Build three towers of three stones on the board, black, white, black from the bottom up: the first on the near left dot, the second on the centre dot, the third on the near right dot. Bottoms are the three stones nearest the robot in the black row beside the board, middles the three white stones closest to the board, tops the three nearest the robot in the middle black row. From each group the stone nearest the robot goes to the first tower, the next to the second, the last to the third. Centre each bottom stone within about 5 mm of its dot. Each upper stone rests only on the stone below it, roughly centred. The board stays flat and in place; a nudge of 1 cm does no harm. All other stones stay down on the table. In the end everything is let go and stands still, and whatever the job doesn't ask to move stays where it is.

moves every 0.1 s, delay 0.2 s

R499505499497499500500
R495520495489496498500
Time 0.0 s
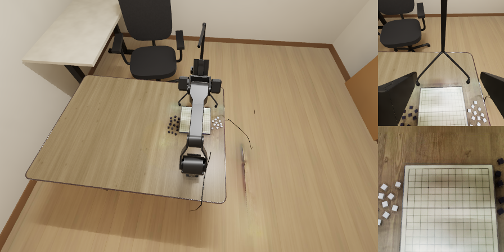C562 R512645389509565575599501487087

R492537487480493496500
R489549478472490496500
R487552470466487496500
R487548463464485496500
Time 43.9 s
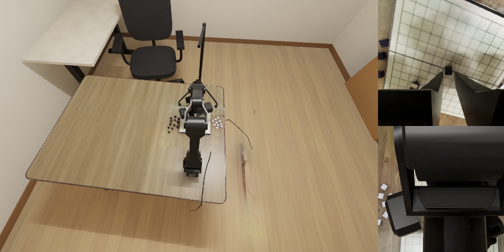C562 R509706377502600500597498525015

R542504493500539501500
R548505489500544501500
R548505485500545501500
R543505484500542501500
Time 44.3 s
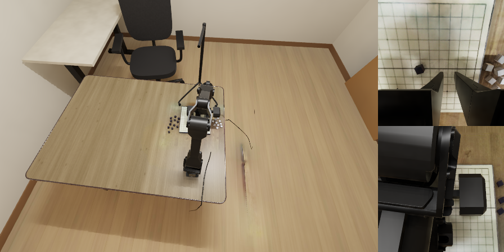C562 R522707375502600500599498484015

R534504486500534501500
R521502490500522501500
R508501496500509500500
hold
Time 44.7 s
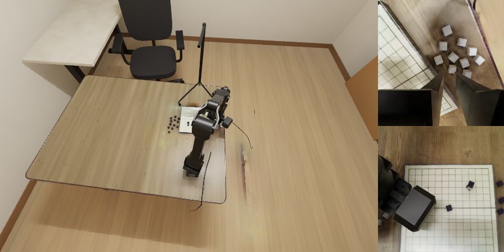C562 R538709369501600499577498436015

hold
hold
hold
R500502500500495500500
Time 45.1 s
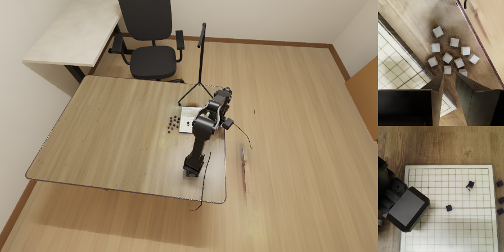C562 R539709369501600499574499433015

R500503499499490500500
R499503498499492500500
R499503499
R500504499
R500505500
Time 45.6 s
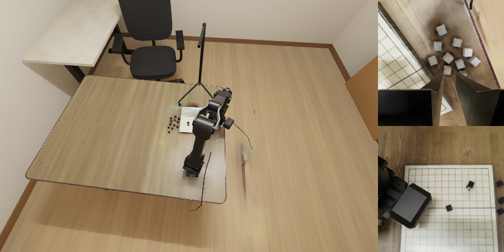C562 R539710369501600499580498440015

R500505500
R500505500
R500505500
R500505500
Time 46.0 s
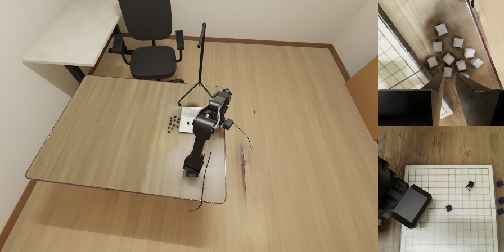C562 R539712369501600499580499440015

R500505500
R500503500
hold
hold
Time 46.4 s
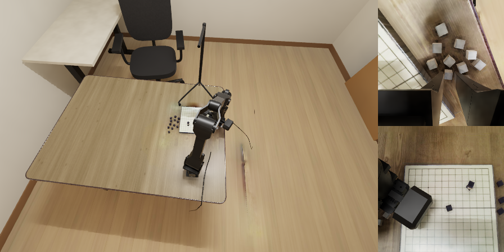C562 R539713369501600499580499440015

hold
hold
R500500500500500500492
R499500500500500500492
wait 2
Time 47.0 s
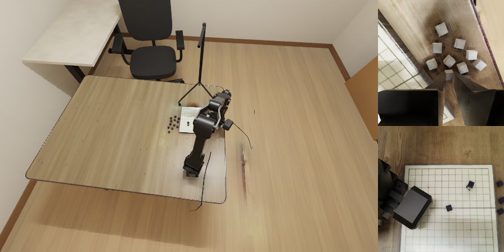C562 R539714369501600499580499440008

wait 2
R500494500
R500488499
R500484500
R500488500
R500494500
